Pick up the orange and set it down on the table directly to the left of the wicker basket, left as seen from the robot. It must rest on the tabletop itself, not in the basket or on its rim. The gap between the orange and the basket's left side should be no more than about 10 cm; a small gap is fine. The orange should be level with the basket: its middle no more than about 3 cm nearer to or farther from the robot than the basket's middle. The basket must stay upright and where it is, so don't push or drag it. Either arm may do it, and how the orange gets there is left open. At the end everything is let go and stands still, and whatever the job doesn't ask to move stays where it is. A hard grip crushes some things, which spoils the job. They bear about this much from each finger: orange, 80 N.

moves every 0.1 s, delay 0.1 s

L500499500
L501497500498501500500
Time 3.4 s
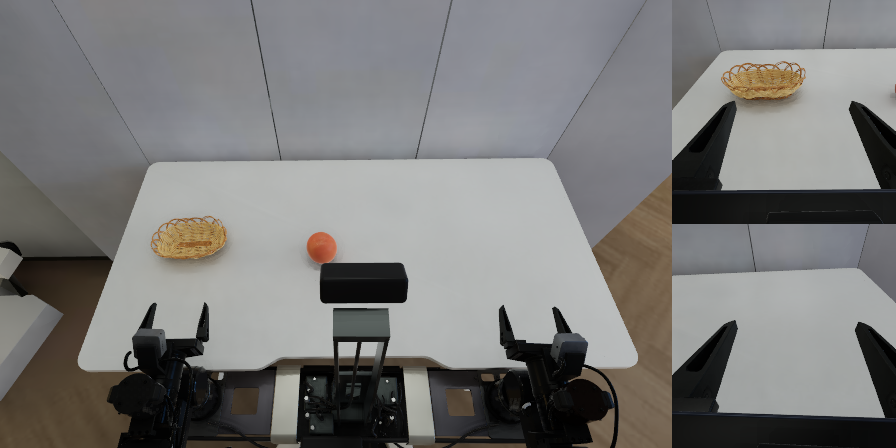C556 R591672322502500600600505498098 L423673324499502600600503501097

L502494501496502500500
L504490502494503500500
L505488504492504500500
L507486506490506500500
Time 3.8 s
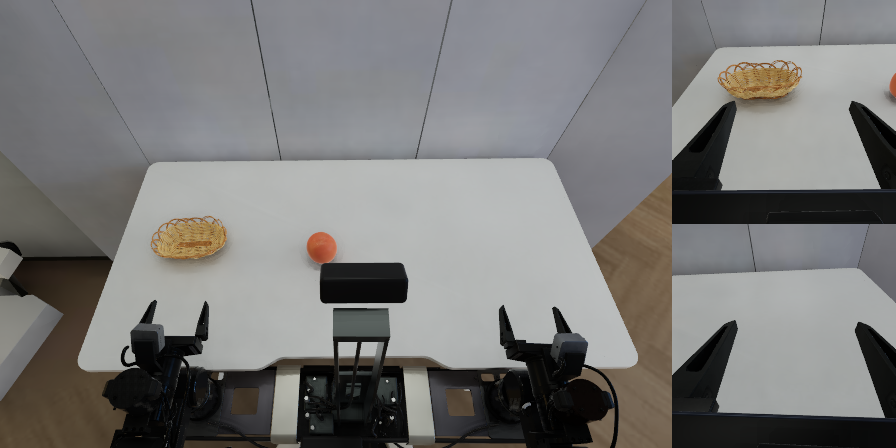C556 R591672322502500600600505498098 L424670325502508600600503497097

L509484509489507500500
L511483511487507501500
L512483515485508501500
L512483519484507502500
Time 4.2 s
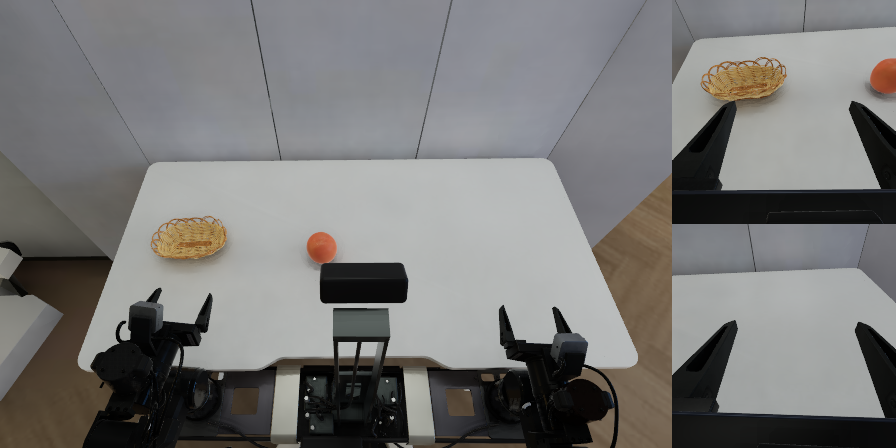C556 R591672322502500600600505498098 L427665327511521597599502489097

L519484522483511502500
L520486526482509503500
L521488529482508504500
L528492531481511505500
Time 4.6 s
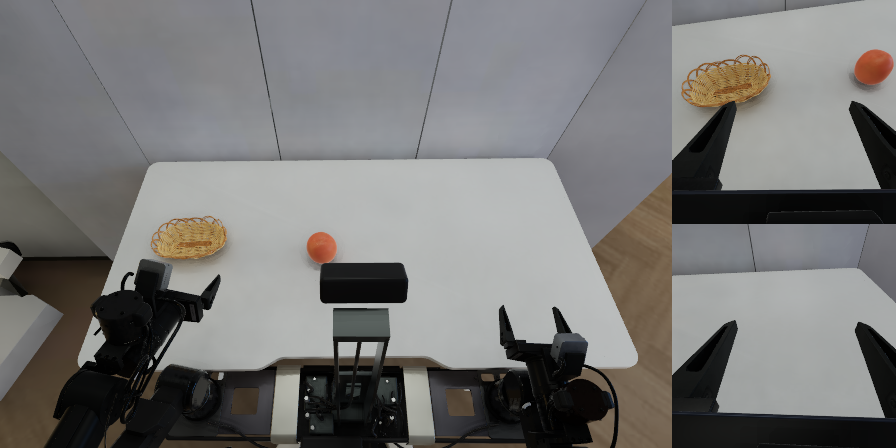C556 R591672322502500600600505498098 L435657336523543587597502474097

L530497533481511505500
L533501535481510506500
L536506535481510507500
L540511534482510508500
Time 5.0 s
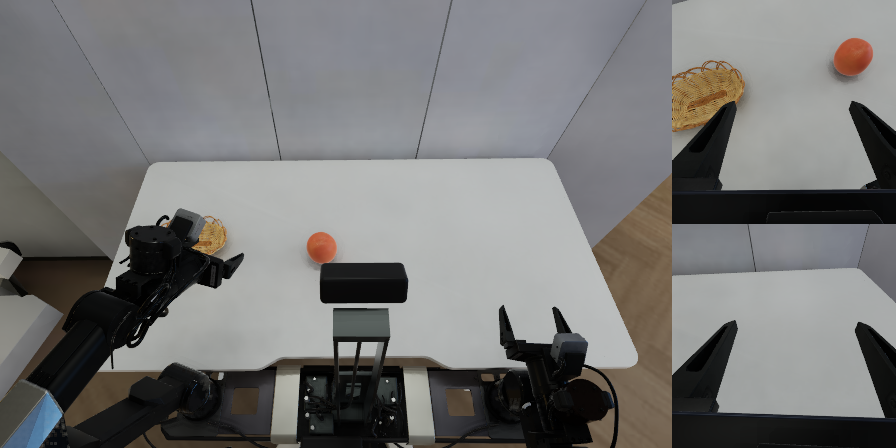C556 R591672322502500600600505498098 L447655348530563571592500461097

L542516532483510508500
L543521529483510508500
L542525526484509508500
L542528523485509509500
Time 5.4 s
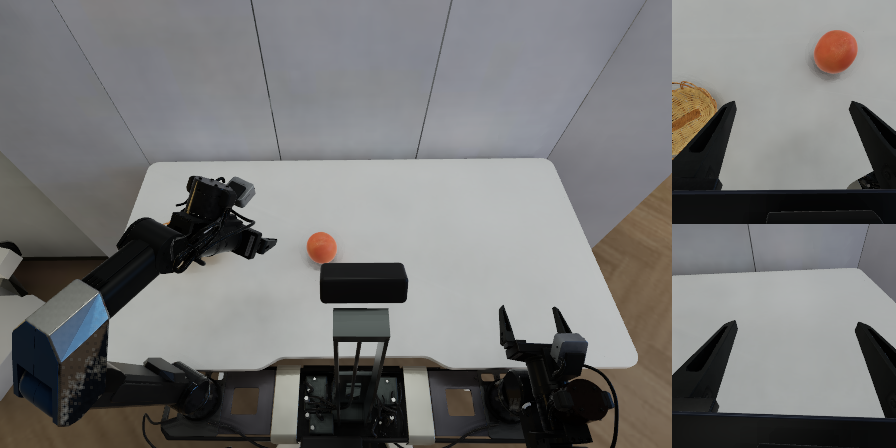C556 R591672322502500600600505498098 L462660358531579553586500449097

L541530519486508508500
L538530515487507508500
L534531511488507508500
L531529508490506507500
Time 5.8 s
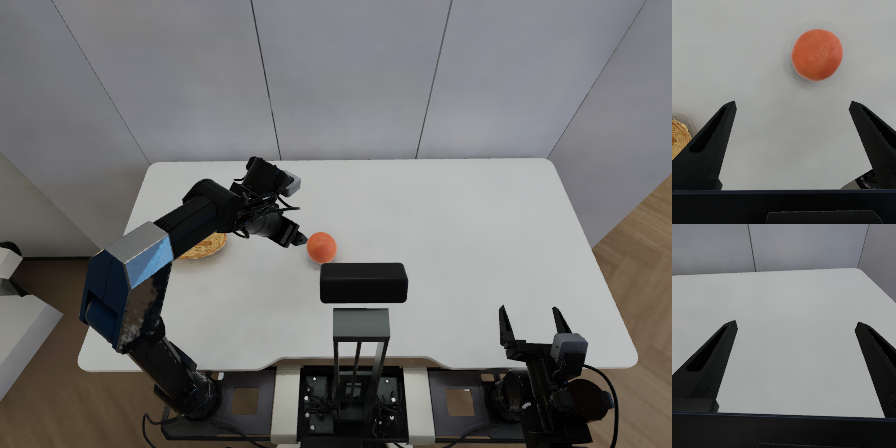C556 R591672322502500600600505498098 L476670364527589537581500441097

L526526505492505506500
L521522503493504505500
L515516502495503503500
L510511502497502502500
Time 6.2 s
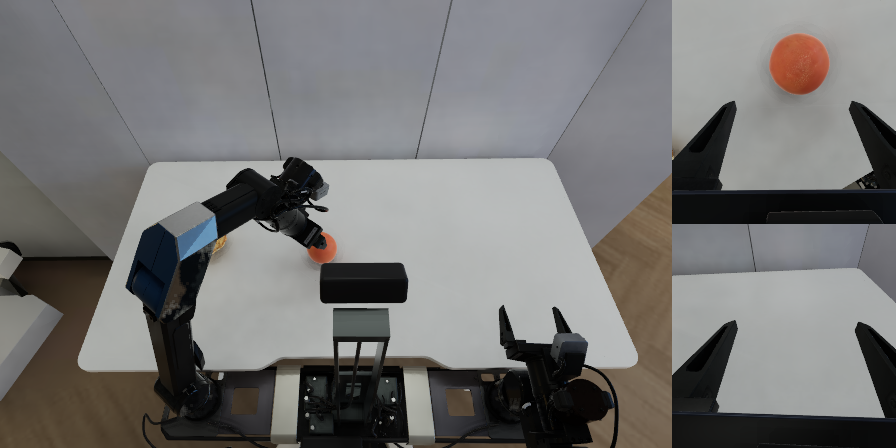C556 R591672322502500600600505498098 L483677365524593528577499437097

L505505501
L502501500
hold
hold
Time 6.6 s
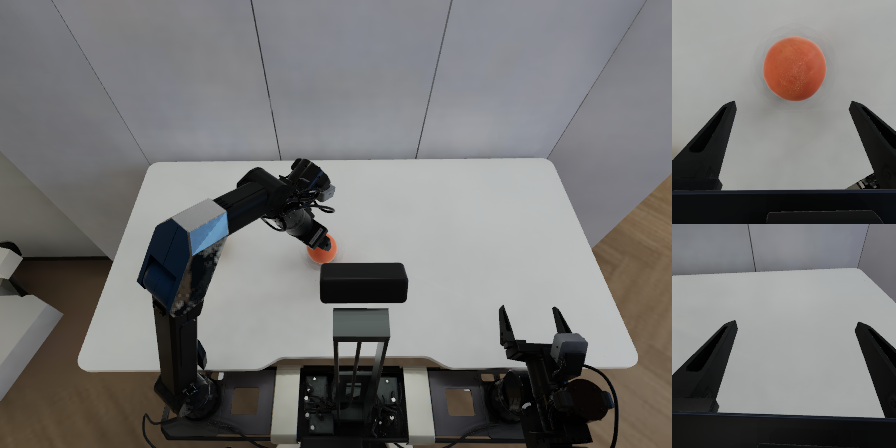C556 R591672322502500600600505498098 L485679366523594526577499436097

hold
L503508501
L505516503
L506524504
L506528504
L507529504
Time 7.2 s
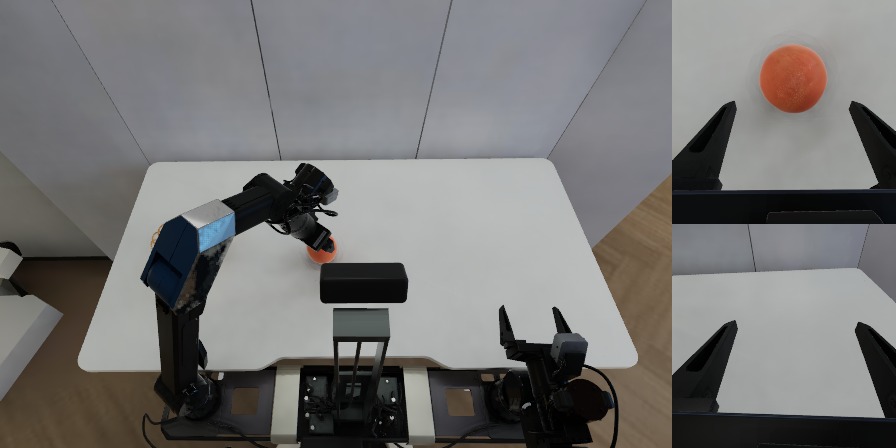C556 R591672322502500600600505498098 L487684367524593527576499435097

L506529504
L506529505
L505529506
L504524504
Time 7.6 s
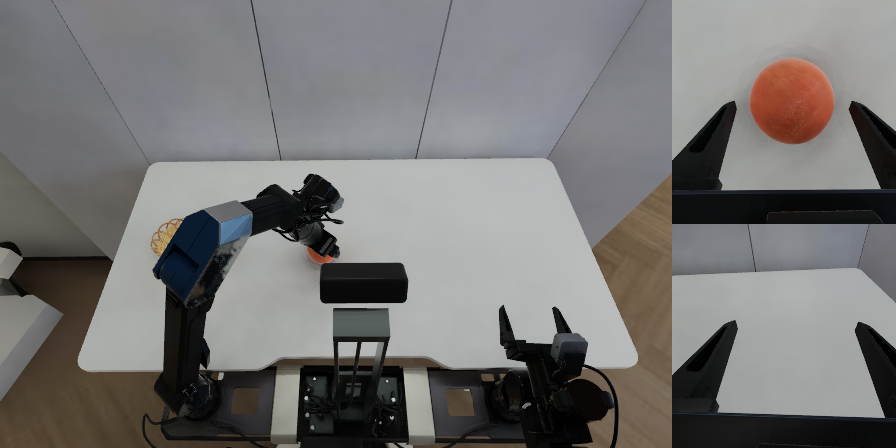C556 R591672322502500600600505498098 L490695370524593527576499435097

L502519502
L501510501499499501460
L500505500500499501460
L500502500500500500460
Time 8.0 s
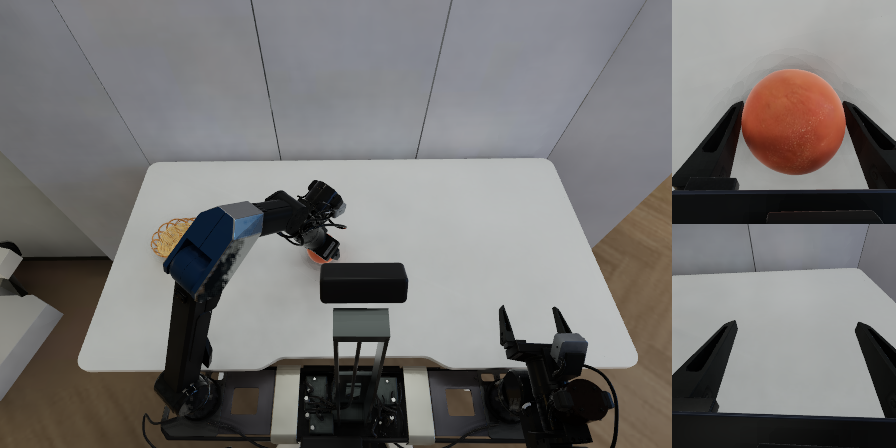C556 R591672322502500600600505498098 L491700371523594526577499436078

L501501500500500500460
L500501500500500500460
L501501500500500500460
L500501500500500500460
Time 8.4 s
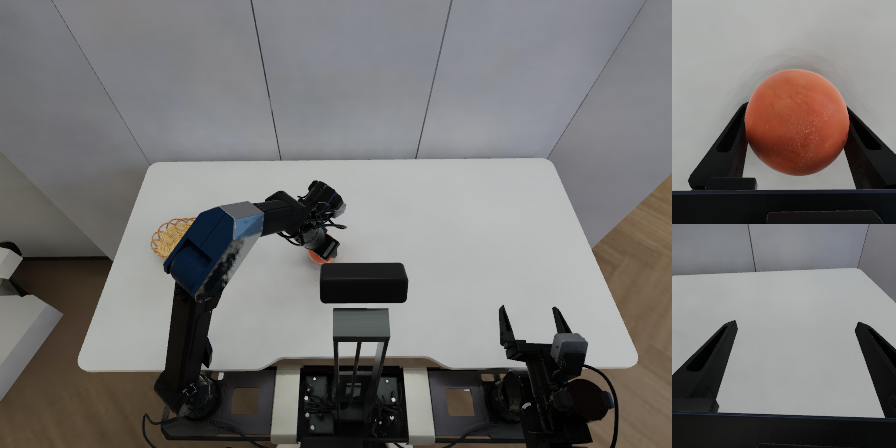C556 R591672322502500600600505498098 L491700371523594526577499436069

hold
L500489500500499500490
L499478500500498500490
L493459501500494499490
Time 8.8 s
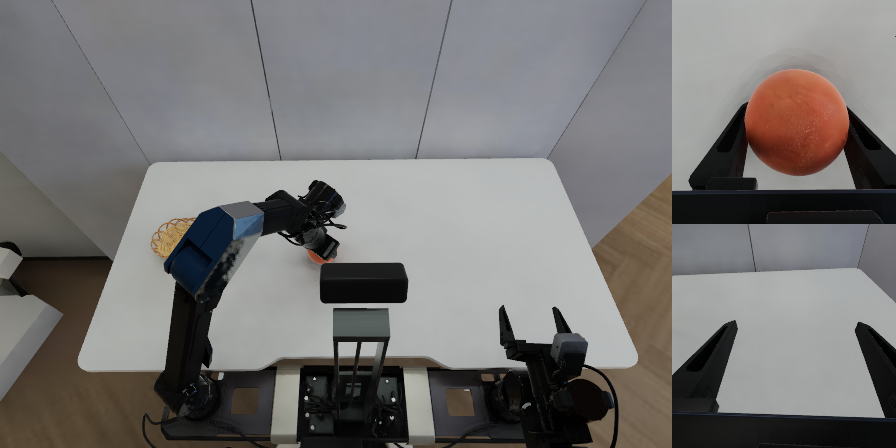C556 R591672322502500600600505498098 L490699370521595525577499437069

L489442505503491498490
L482440507504490498490
L478447506504490498490
L484468504503494498490
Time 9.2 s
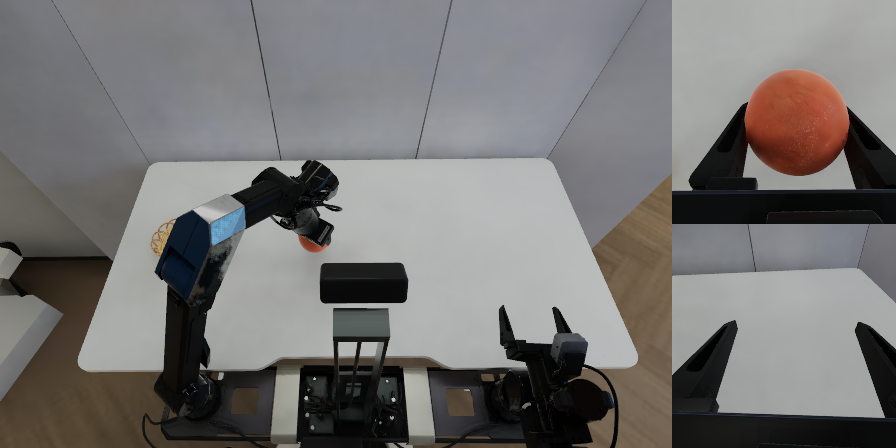C556 R591672322502500600600505498098 L485683370518595526584499445068

L494484503503498498490
L498493502
L499494502
L499494501
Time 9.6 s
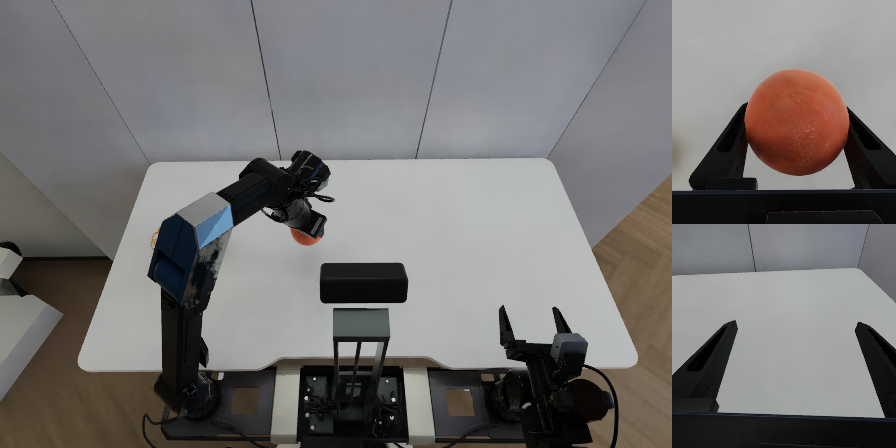C556 R591672322502500600600505498098 L483678370518594528586499448068

L499495501
L499495501
L499496501
L499498501
hold
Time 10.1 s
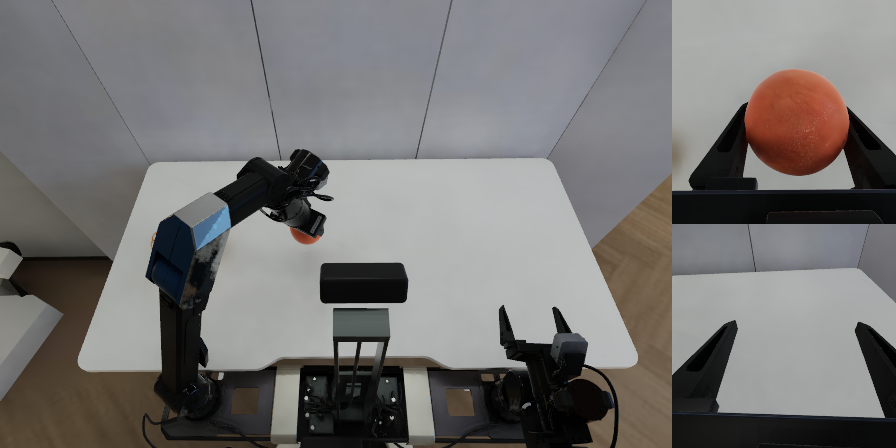C556 R591672322502500600600505498098 L483677371519594529586499449068

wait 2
L497500503500498500490
L487500510500493500490
L472500519499487500490
L456501527499481501490
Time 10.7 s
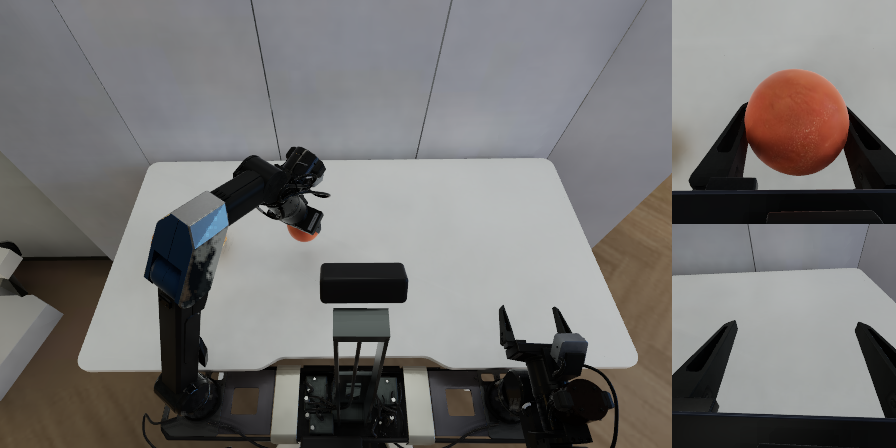C556 R591672322502500600600505498098 L479676373517594530589498454068

L442502533499475501490
L430503533499470501490
L418503531499467501490
L408503525499465501490
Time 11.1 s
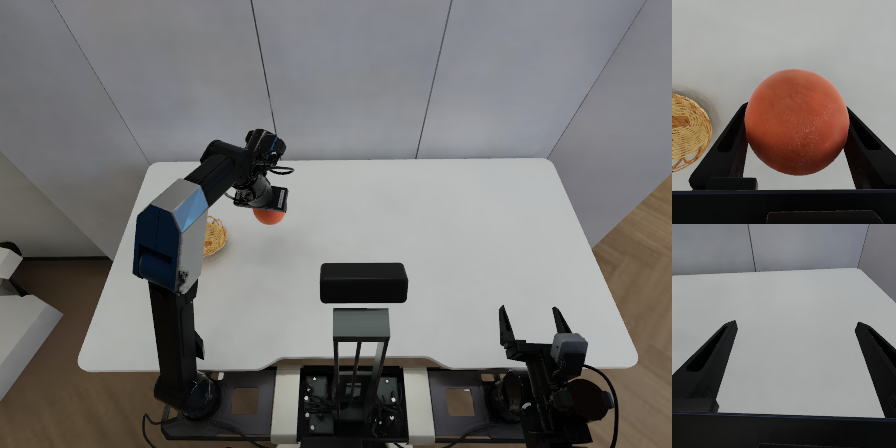C556 R591672322502500600600505498098 L456676384506594534599499487068

L402503518499463500490
L399503508499462500490
L399503499499462501490
L402503489499463501490
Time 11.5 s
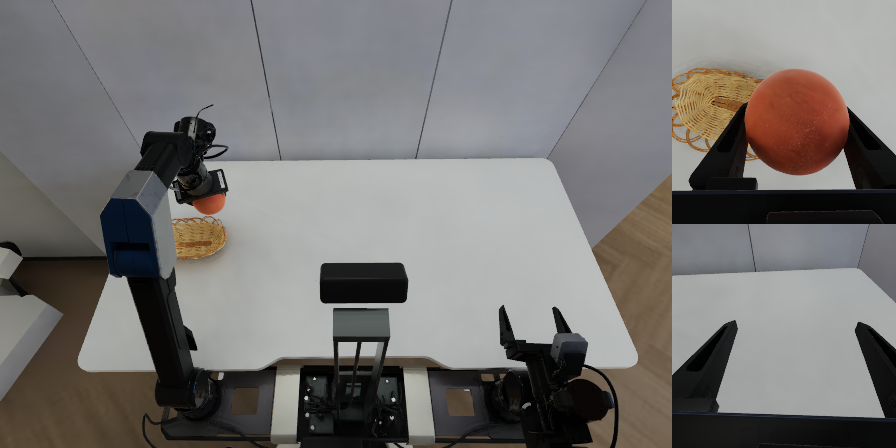C556 R591672322502500600600505498098 L414676389486594531590499544068

L409503482499465500490
L418503476499468500490
L430503474499473500490
L444503475499478500490
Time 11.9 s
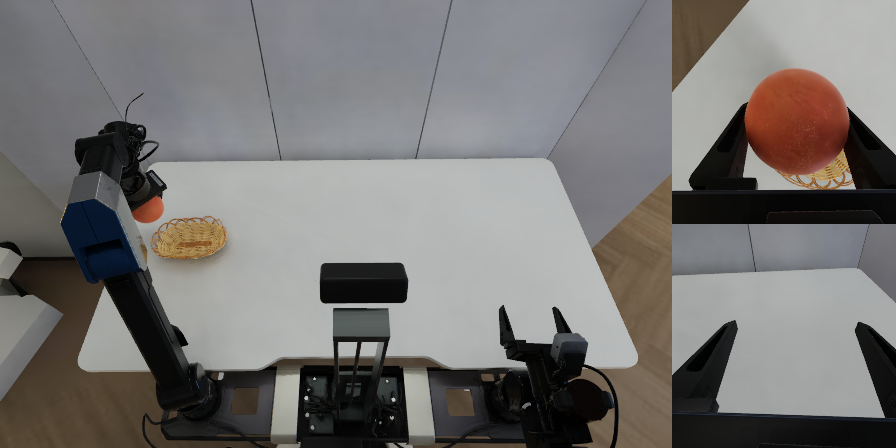C556 R591672322502500600600505498098 L382676381474594522563499578068

L459503480500483500490
L476503487499490500490
L490502494499496500490
L498502499
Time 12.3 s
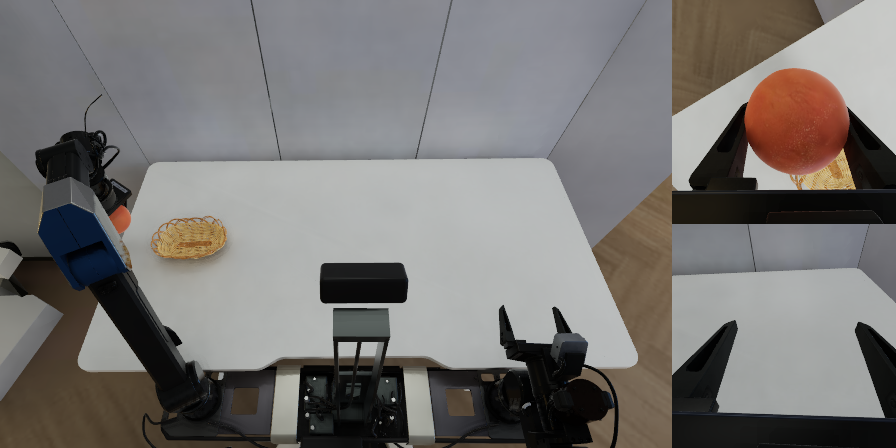C556 R591672322502500600600505498098 L371676375471594518549499587068

L500502500
L500503501
L500503500
L500502500
L500502500
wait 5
L500515500
L500530501
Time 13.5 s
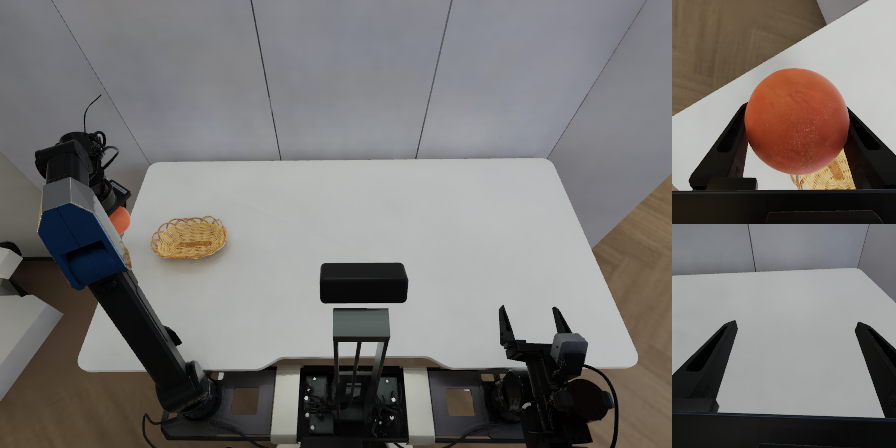C556 R591672322502500600600505498098 L370678376470594519549498587068

L502530497
L502525497
L500521499
L501521499
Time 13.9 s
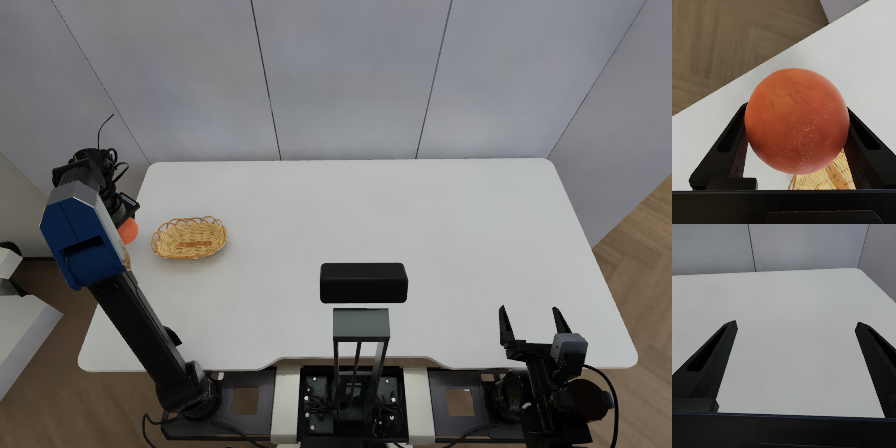C556 R591672322502500600600505498098 L371690375471594517549499587068

L501518498
L501510499
L501508499
L500508500
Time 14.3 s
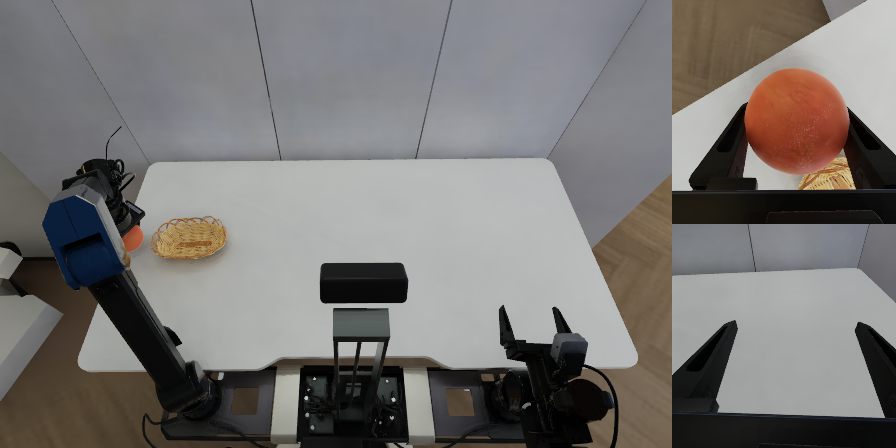C556 R591672322502500600600505498098 L371695375471594517549499587068

L500509500
L500509500
L500508500
L500508500
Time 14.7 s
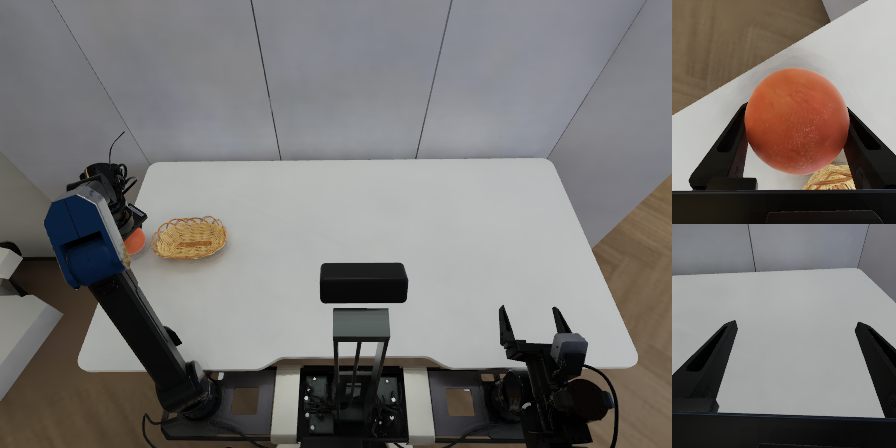C556 R591672322502500600600505498098 L371698375471594517549499587068

L501508500
L501505500
L500502499
hold
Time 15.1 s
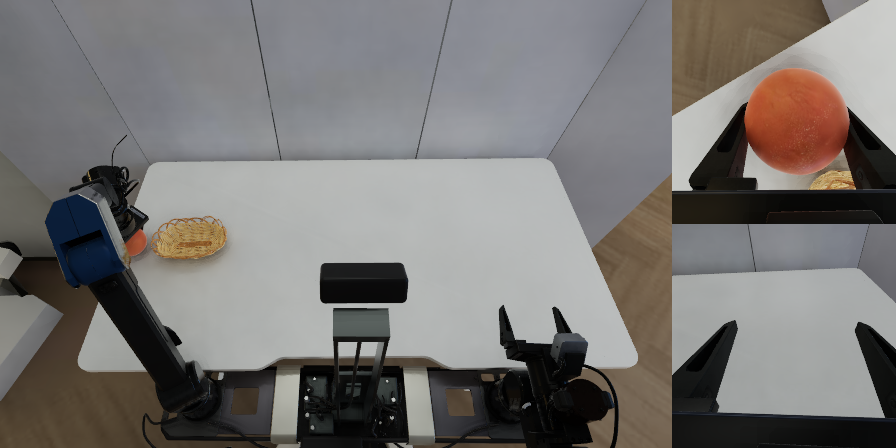C556 R591672322502500600600505498098 L371700375470594518549499587068

hold
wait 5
L501501500500500500529
L501501500500500500529
L500500500500500500524
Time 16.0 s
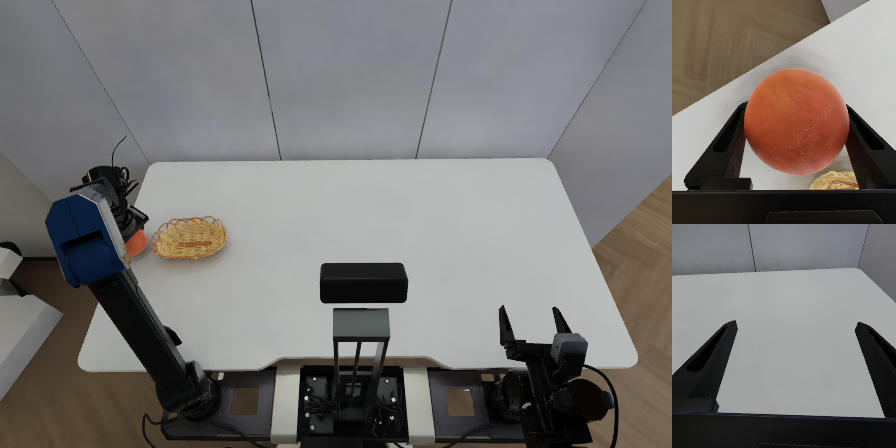C556 R591672322502500600600505498098 L371700375470594518549499587091

L500500499500500500506
hold
hold
hold
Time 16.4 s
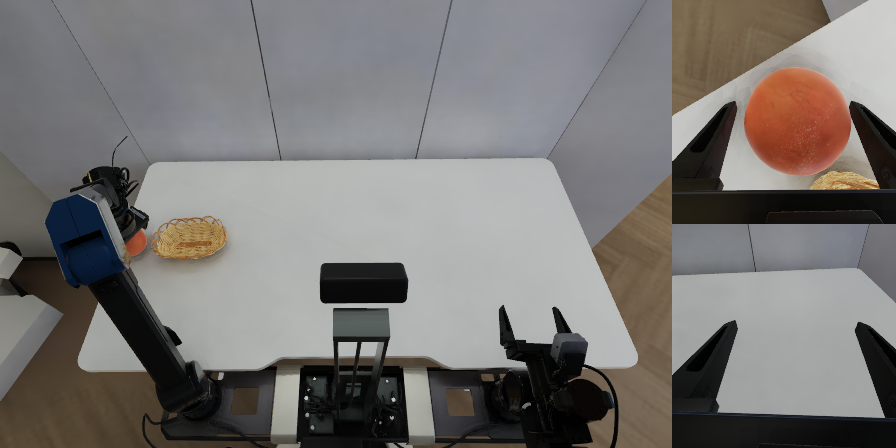C556 R591672322502500600600505498098 L371700375470594518549499587096

L504488498
L509476496
L516458493
L521447491
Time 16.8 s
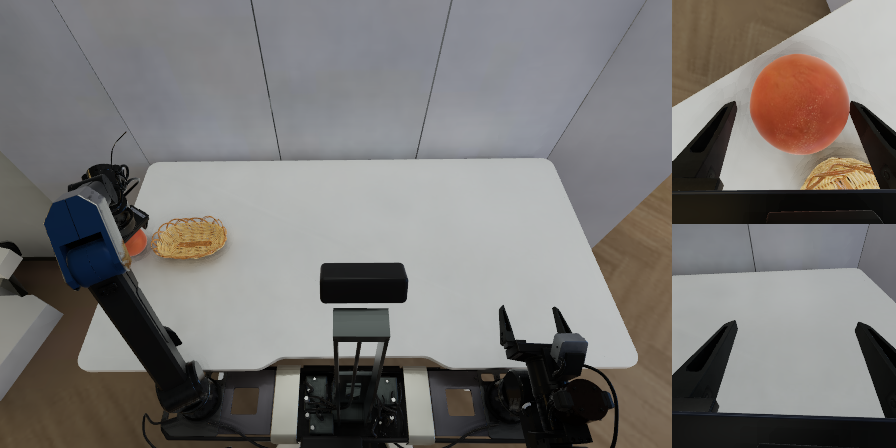C556 R591672322502500600600505498098 L374694372472595516548500587096

L522449491
L521457491
L513475494
L505489499
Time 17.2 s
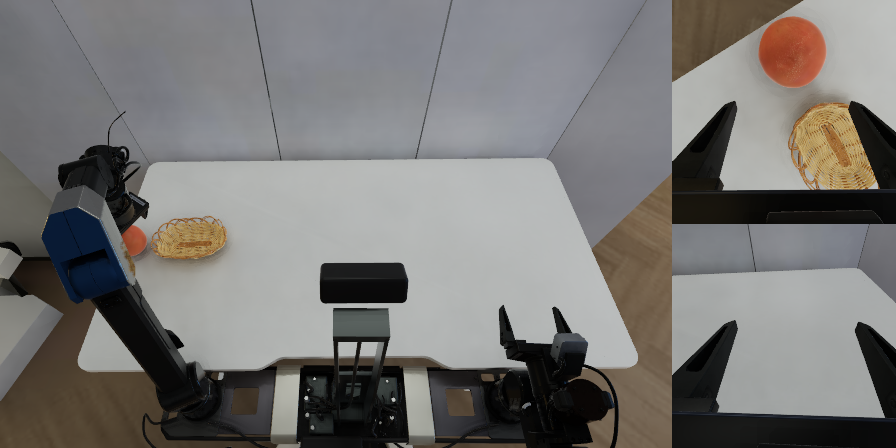C556 R591672322502500600600505498098 L382678369471594518549499587096

L500497500
hold
hold
hold
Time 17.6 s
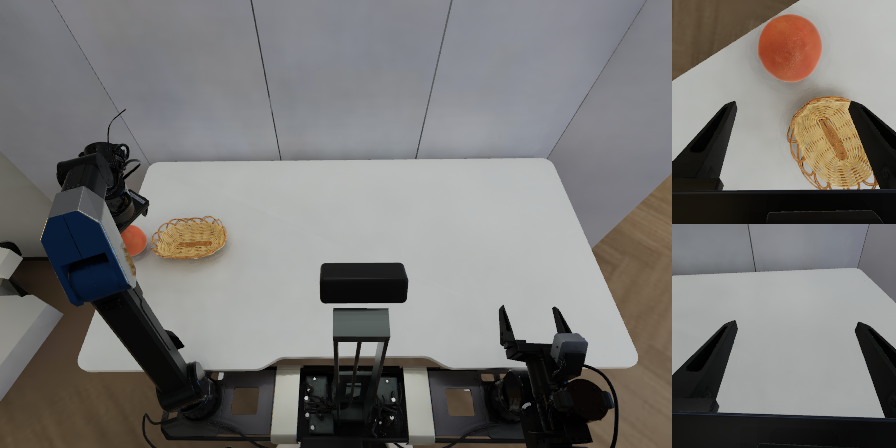C556 R591672322502500600600505498098 L382678369471594518549499587096

hold
hold
hold
hold
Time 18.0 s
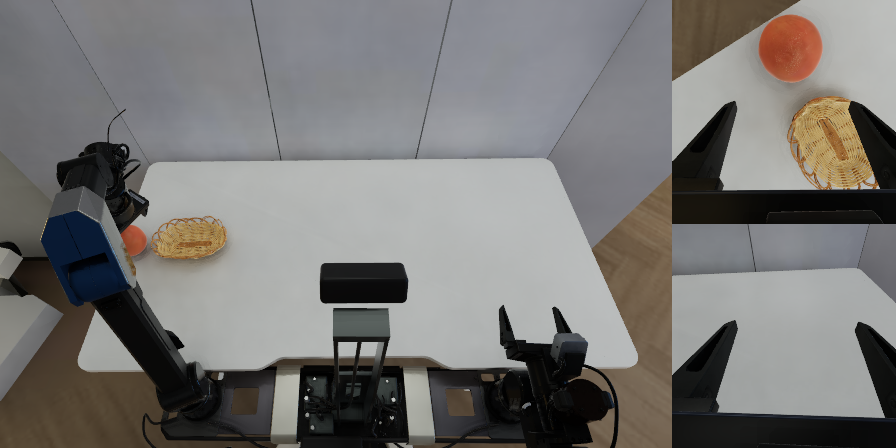C556 R591672322502500600600505498098 L382678369470594518549499587096

hold
hold
hold
hold
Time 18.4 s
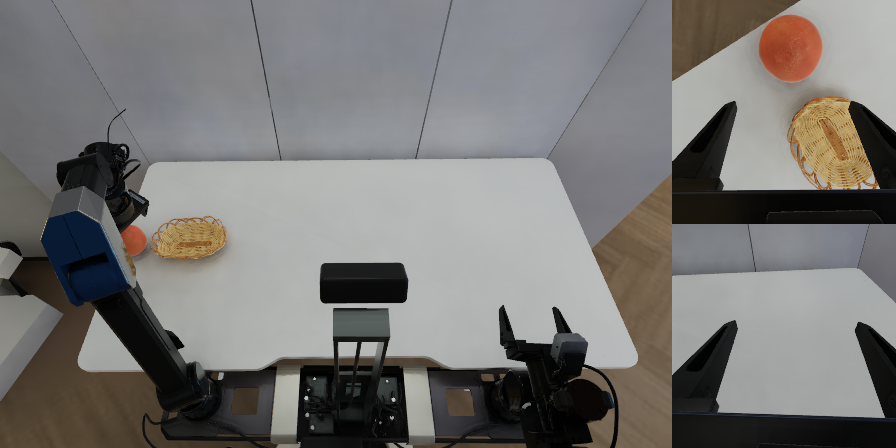C556 R591672322502500600600505498098 L382678369470594518549499587096

hold
hold
hold
hold
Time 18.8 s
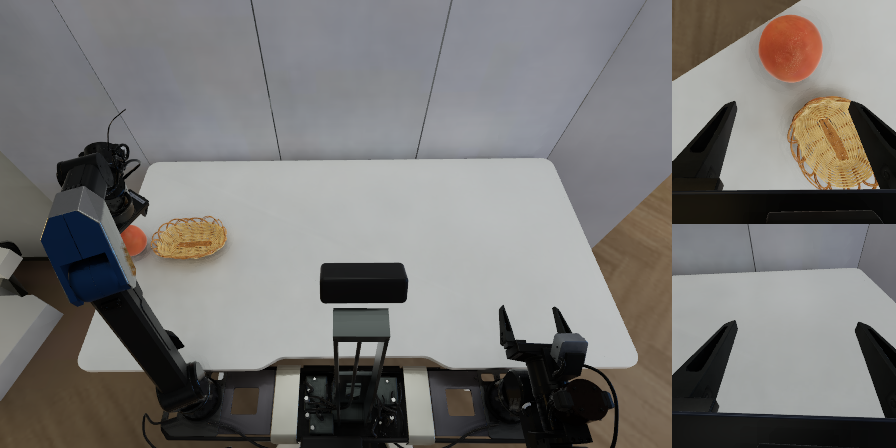C556 R591672322502500600600505498098 L382678369470594518549499587096

done
